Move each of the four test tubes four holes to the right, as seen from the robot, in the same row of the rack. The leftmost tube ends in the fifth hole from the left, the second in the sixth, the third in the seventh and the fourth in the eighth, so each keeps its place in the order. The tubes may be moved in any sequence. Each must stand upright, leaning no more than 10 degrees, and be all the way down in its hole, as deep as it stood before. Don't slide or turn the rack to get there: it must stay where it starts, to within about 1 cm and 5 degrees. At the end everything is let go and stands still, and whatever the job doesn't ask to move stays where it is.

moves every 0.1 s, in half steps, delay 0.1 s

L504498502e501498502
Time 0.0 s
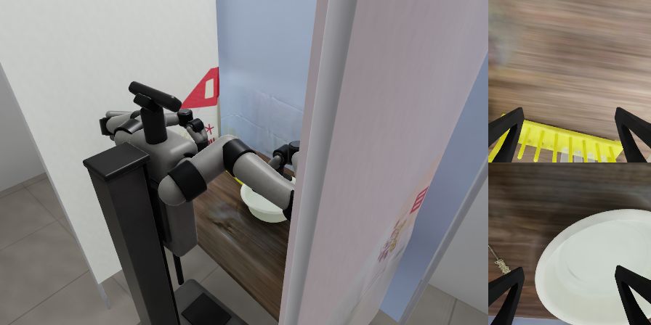C534 R525691462502600498427502568089e531626379 L455701522503600496423505564089e369644516

L518496508500498494500e508496506
R497502503 L534490521501496489500e515490511
L550482531500496484500e524484516
L565474539502496480500e532478522
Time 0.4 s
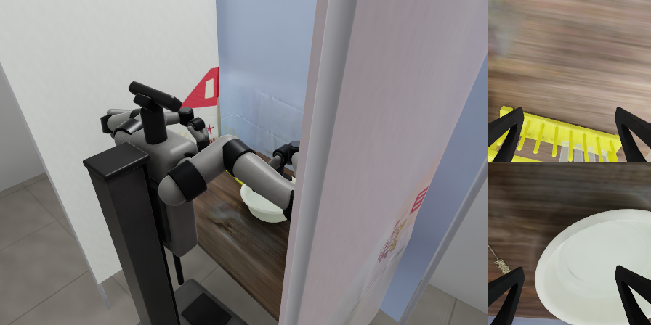C534 R525691462502600498427502568089e531626379 L458701525507600497423507563089e371642517

L574468547505498478500e538468523
L579462549506500476500e542458525
L581456549509504477500e546450523
L580452550513506478500e549442521
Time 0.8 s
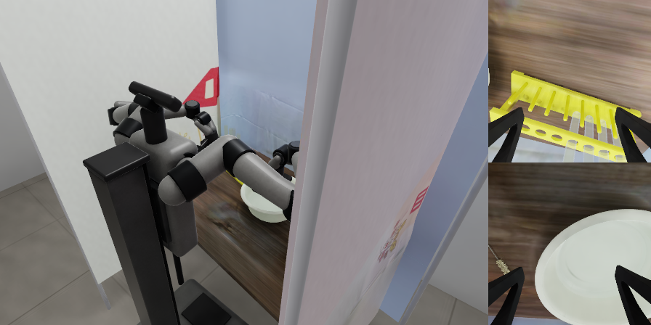C534 R525691463502600499427502568089e531626379 L471696535521598500424516563089e378635521

L574452547516510481500e550436518
L566450546518512484500e549430511
L556448547521514487500e546426505
L544448549523516490500e544424499
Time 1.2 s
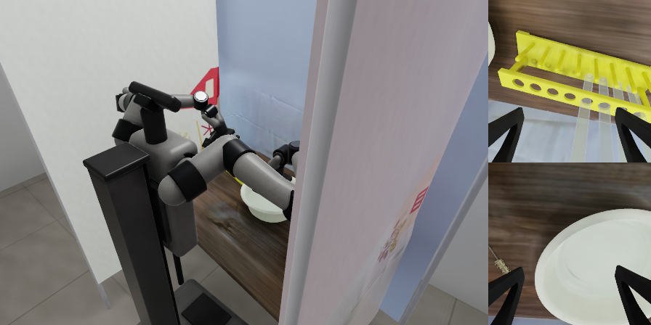C534 R525691463502600499427502568089e531626379 L483689545531595508430517570089e387622524

L533448548523516493500e539426493
L524450543521516497500e533432490
L517452541521514500500e528440487
L510460533518512500500e522450486
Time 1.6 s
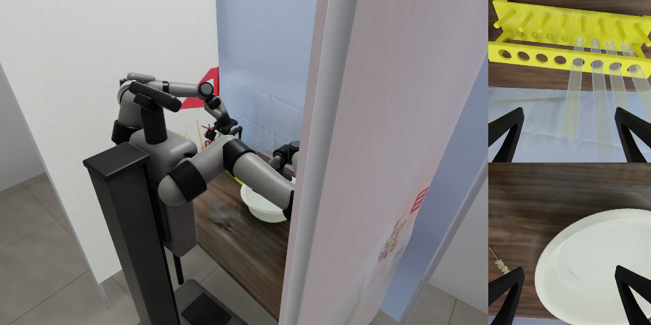C534 R525691463502600499427502568089e531626379 L486680555534592519438507578089e394608523

L505470522514510501500e515464487
L506480513508506501500e510478494
L508492501e507492496
L506502495
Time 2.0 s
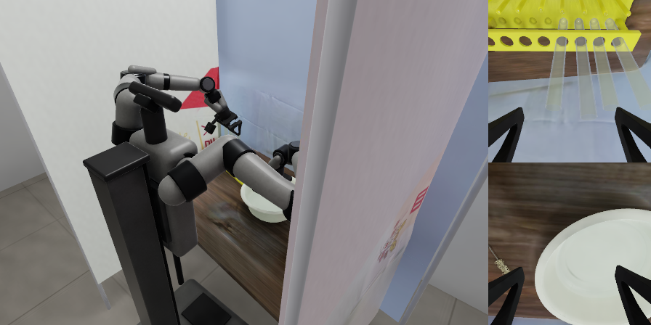C534 R525691463502600499427502568089e531626379 L486675560534590525442499581089e396602521

L503506492
L505506493
L505506493
L505506493
L503504495
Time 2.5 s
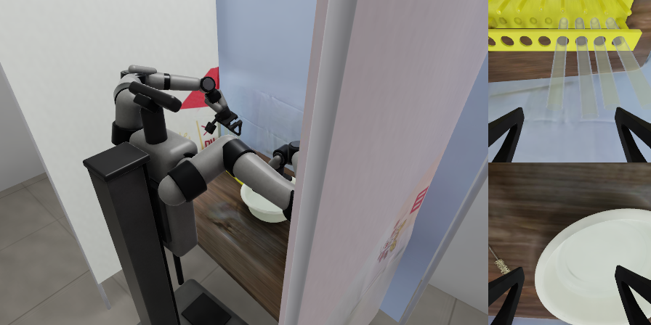C534 R525691463502600499427502568089e531626379 L487675560534591525442499582089e397602521

hold
hold
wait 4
L493494495500500500460
L487488490500500500460
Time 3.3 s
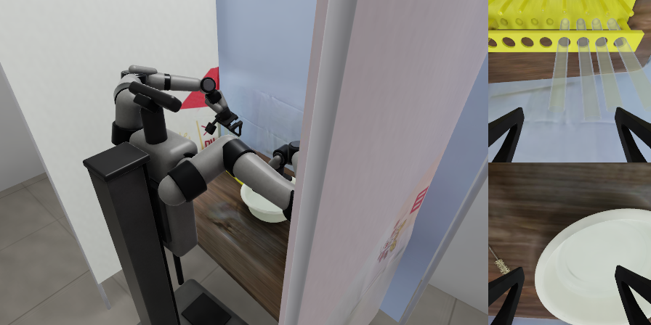C534 R525691463502600499427502568089e531626379 L487675559534591525443499582082e397601521

L492488491499500498460
L495494497500498500476
L503500492500498500492
L507502486
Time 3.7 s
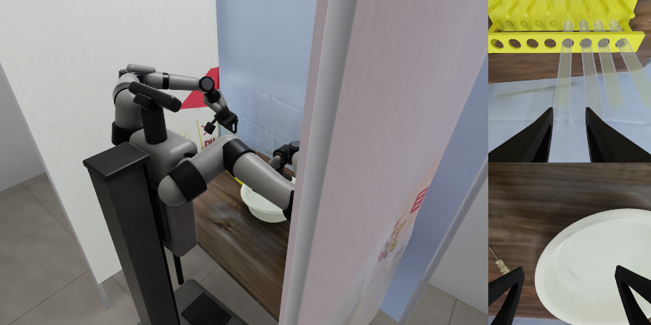C534 R525691463502600499427502568089e531626379 L486674557535590524443500582031e396600520

L508504491
L508506491
L506510495
L503514495498502501500
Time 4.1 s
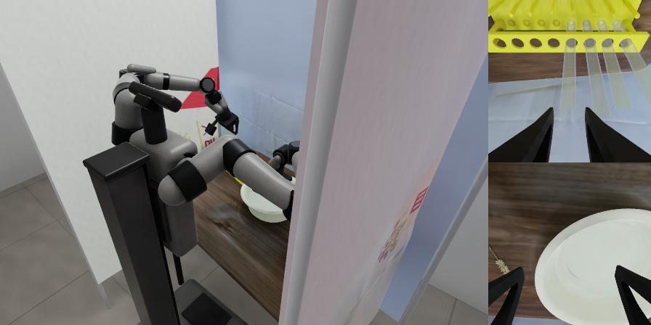C534 R525691463502600499427502568089e531626379 L488674556535590525443500582030e396601520

L504516499
L505516503
L507514508
L507512508
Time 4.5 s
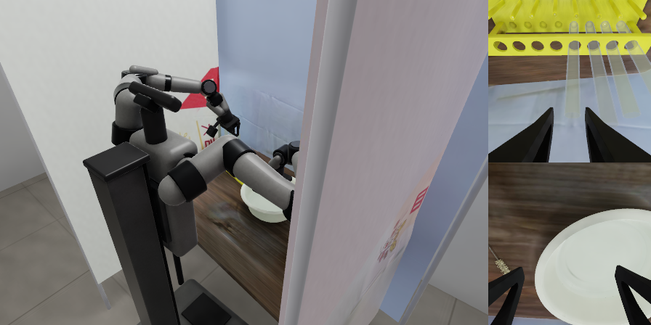C534 R525691463502600499427502568089e531626379 L489677556535591524443500582030e397602521

L507508505
L508506503
L507506505
L505506503
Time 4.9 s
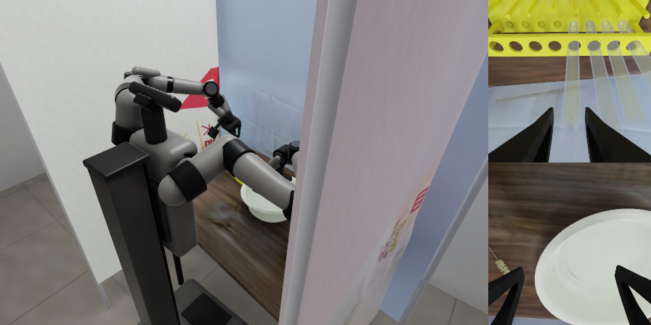C534 R525691463502600499427502568089e531626379 L490679557535591524443500582030e399603522

L504506505
L505506506
L508506506
L507504505
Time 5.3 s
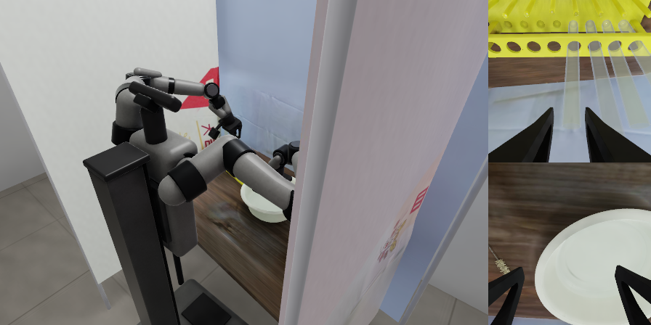C534 R525691463502600499427502568089e531626379 L491681558534591524443500582030e400604522

L505504503
L504506505
L505508506
L507506505
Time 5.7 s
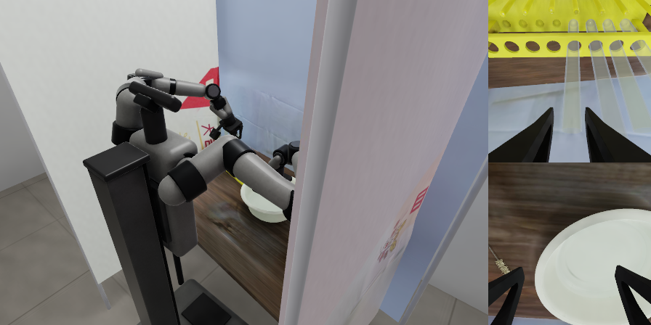C534 R525691463502600499427502568089e531626379 L492682558534591524444500583030e401605523

L505504503
L505502503
L503500503
L503498503
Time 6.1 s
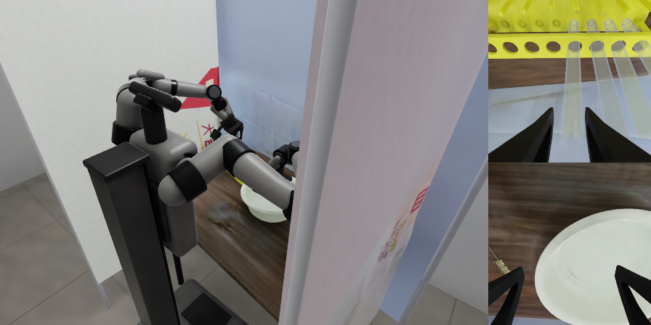C534 R525691463502600499427502568089e531626379 L492683558534591524444500583030e402606523

L503498503
L503498503
hold
hold
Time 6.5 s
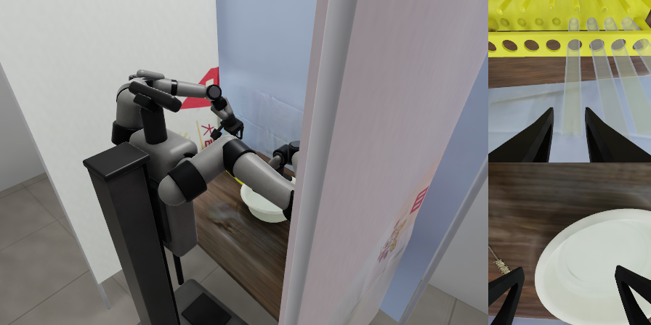C534 R525691463502600499427502568089e531626379 L493683559535591524443500582030e402606523

hold
L491500508502500499495
L485500516502500499495
L486502512500500500492
L491502505498498501492
L498492501498500501492
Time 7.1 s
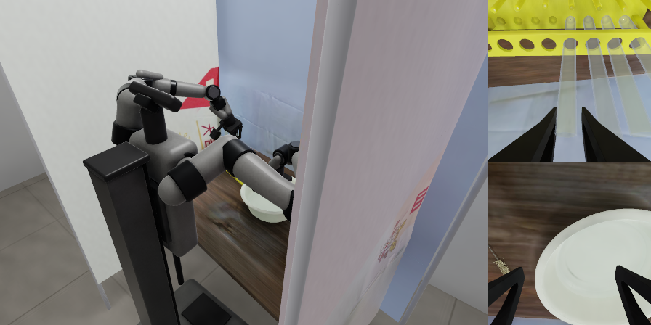C534 R525691463502600499427502568089e531626379 L492683560536590524444500583021e401606523

L501484502500500500492
L497474500498500501492
L494466500498500501495
L497452503501500502495
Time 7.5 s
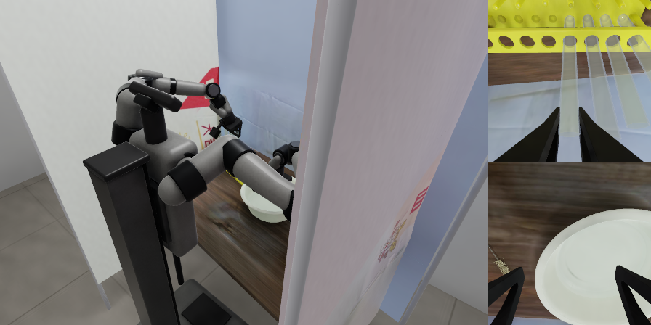C534 R525691463502600499427502568089e531626379 L492680560536590524444500583017e401605523

L494448502501498502506
L494442502
L494440502
L496438501
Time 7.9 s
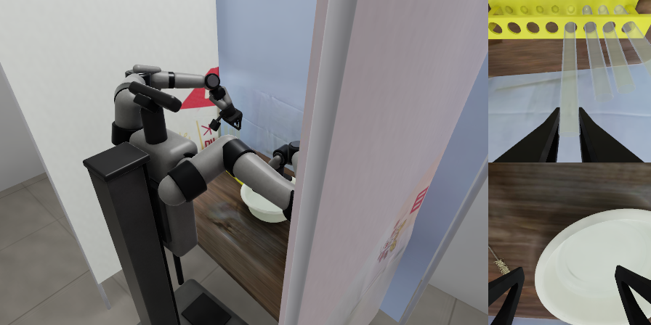C534 R525691463502600499427502568089e531626379 L492670560536590524444501583017e401601521

L497440500
L499454496
L501470492
L512468471
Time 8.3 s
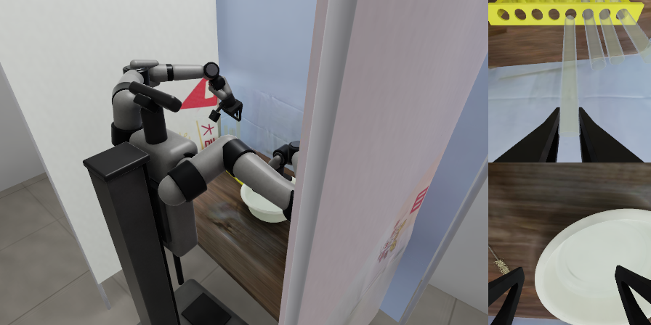C534 R525691463502600499427502568089e531626379 L492660560536590524443500582017e401596519

L523458454
L525470455
L520492465
L512506474
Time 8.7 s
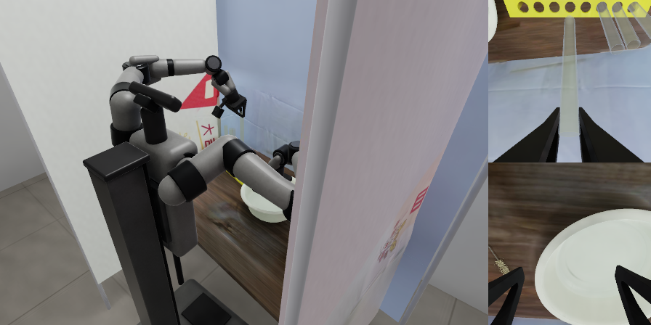C534 R525691463502600499427502568089e531626379 L497653553536590525443500582017e402592518

L515504474
L518498472
L516498473
L515500474
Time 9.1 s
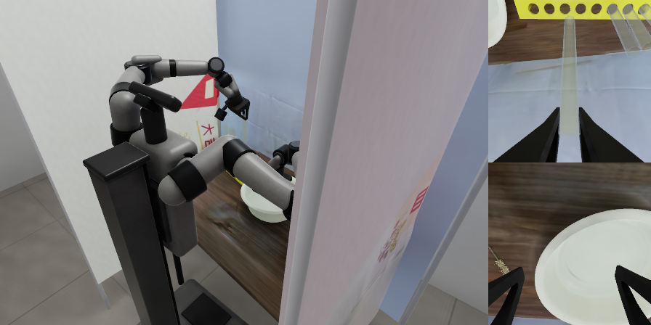C534 R525691463502600499427502568089e531626379 L500654549536590524443500582017e404592518

L516504473
L516506473
L515508471
L513506475
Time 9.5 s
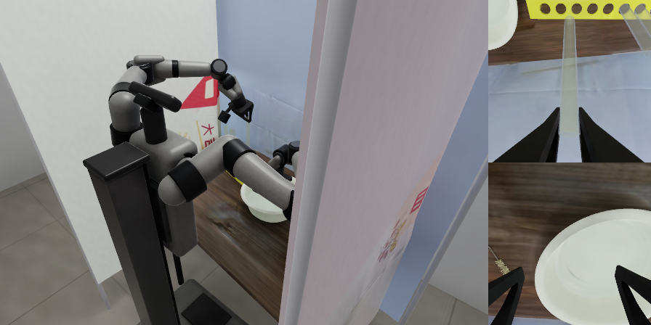C534 R525691463502600499427502568089e531626379 L504654544536590524443500582017e406592517

L512506477
L510506478
L509506479
L507506484
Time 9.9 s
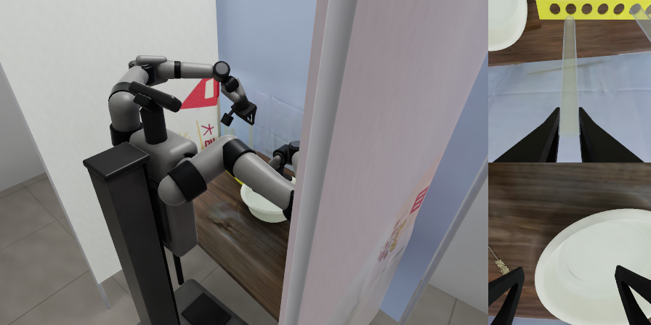C534 R525691463502600499427502568089e531626379 L506655540536590524443500582017e408592517

L504508486
L502510487
L502512487
L502512487
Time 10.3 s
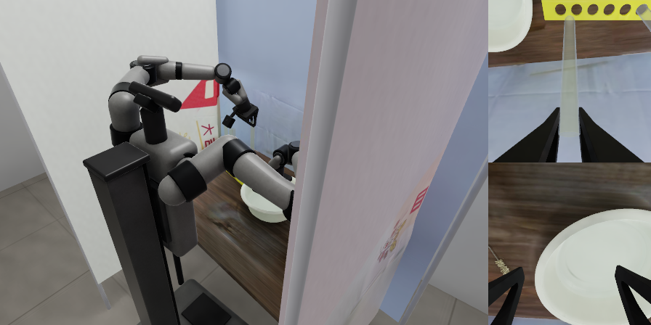C534 R525691463502600499427502568089e531626379 L508656538536590525443500582017e409592517

L501512489
L501512489
L499512490
L499512490
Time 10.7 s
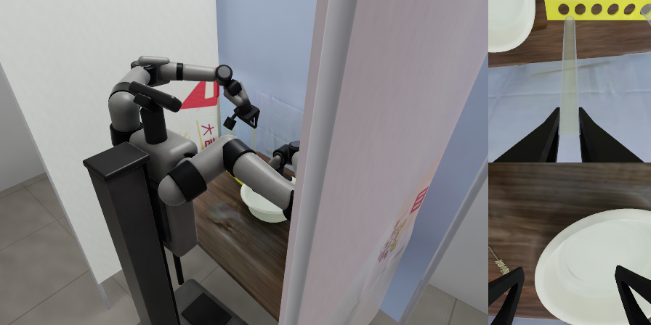C534 R525691463502600499427502568089e531626379 L509657536536590525443500582017e409592517

L499512490
L499510493
L498512494
L496512495
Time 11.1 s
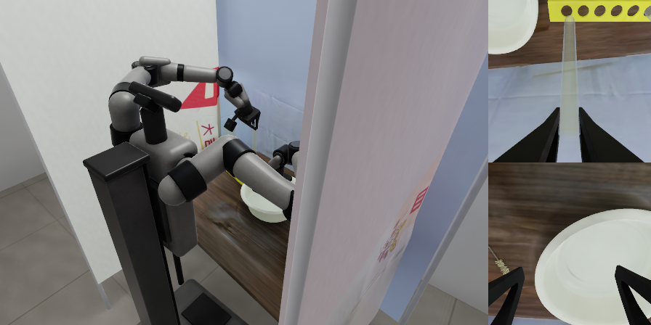C534 R525691463502600499427502568089e531626379 L510658535536590525443500582017e410593518

L496514495
L496514495
L496516495
L496516495
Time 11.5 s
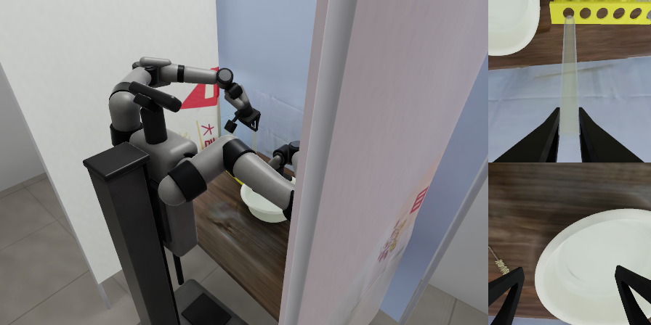C534 R525691463502600499427502568089e531626379 L510660535536590524443501582017e410593518

L496512498
L496506498
L496504498
L497504500
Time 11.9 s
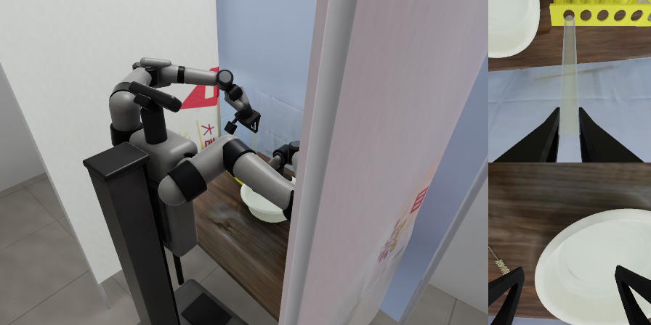C534 R525691463502600499427502568089e531626379 L510661534536590524443501582017e410594518

L496504498
L497504500
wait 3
L501502502
L503506500
L504508502
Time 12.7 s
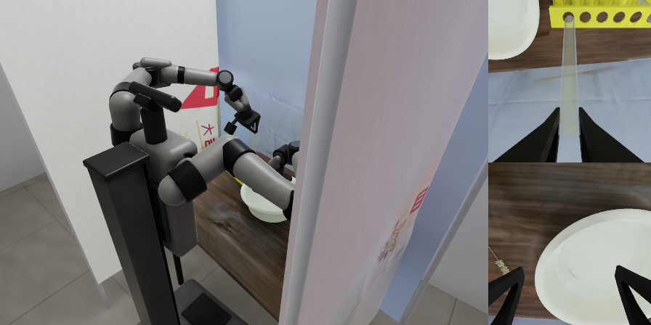C534 R525691463502600499427502568089e531626379 L510662534535590524443500582017e410594518

L504510502
L501510502
L502510499
L500510497
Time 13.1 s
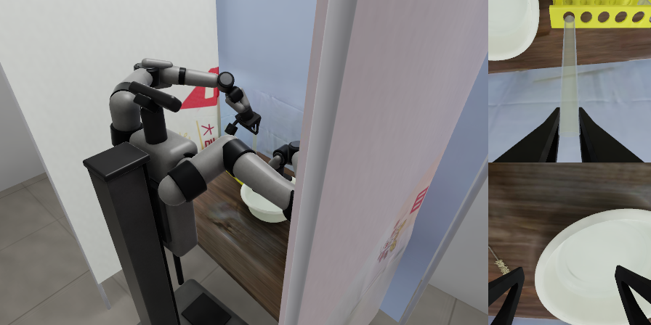C534 R525691463502600499427502568089e531626379 L510663534535590525443500582017e411595518

L500510497
L499510496
L500510494
L500510497
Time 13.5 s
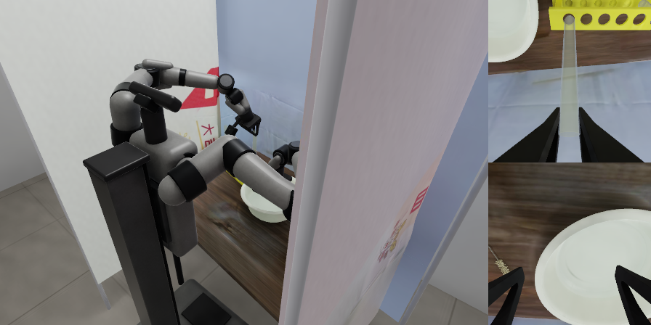C534 R525691463502600499427502568089e531626379 L510665534535590525443500582017e411595519

L502510499
L500512497
L500508497
L500502497
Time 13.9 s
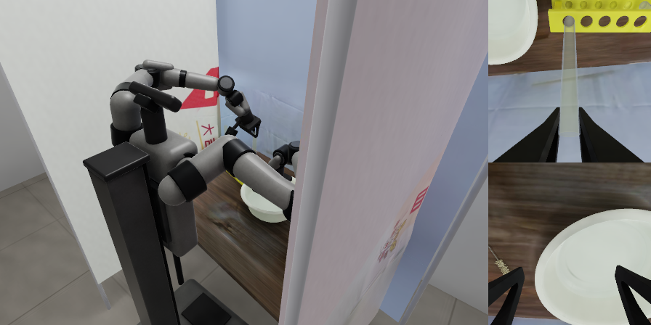C534 R525691463502600499427502568089e531626379 L510667534535590525443499582017e411596519

hold
hold
L500512497
L500522497
L500522497
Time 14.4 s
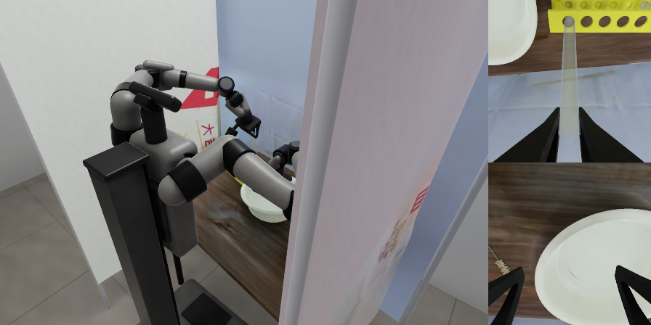C534 R525691463502600499427502568089e531626379 L510668534535590525443499582017e411597519

L500520497
L503520497
L502522496
L500522494
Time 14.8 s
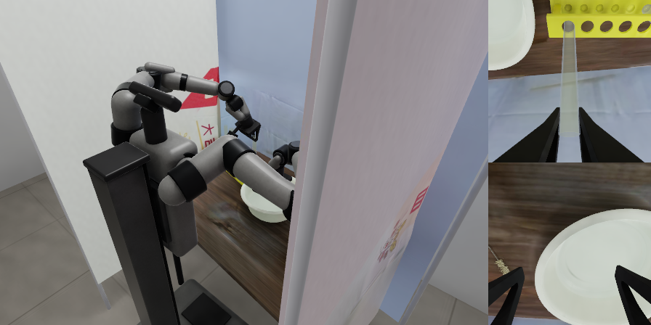C534 R525691463502600499427502568089e531626379 L510672534535590526442499582017e412599520

L502518496
L502518496
L502516496
L502514496
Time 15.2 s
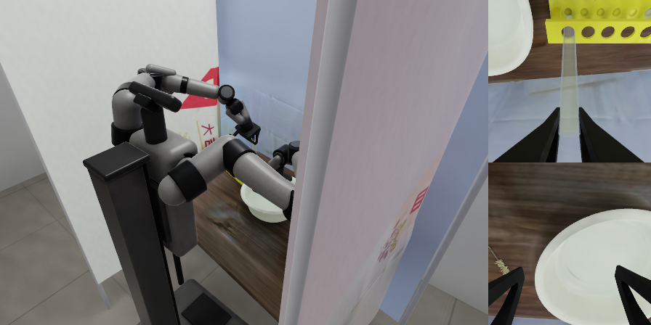C534 R525691463502600499427502568089e531626379 L510676534535590526442499582017e412600521

L500512497
L500512497
L500512497
L502512499
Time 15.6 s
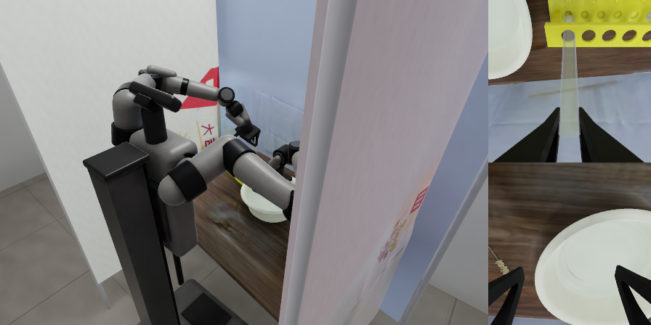C534 R525691463502600499427502568089e531626379 L510678534535590525442499582017e412602521

L502512499
L502506496
L500506497
L502508499
